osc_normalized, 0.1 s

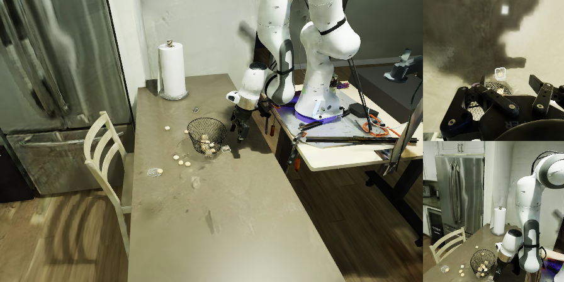R 388 78 74, 22 2 -97, -8 100 1, 88. Camera 658 1011 823, -13 -77 -62, -99 17 0

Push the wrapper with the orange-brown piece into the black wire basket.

[0.018, -0.001, -0.043, 0.001, -0.006, -0.005, -0.99]
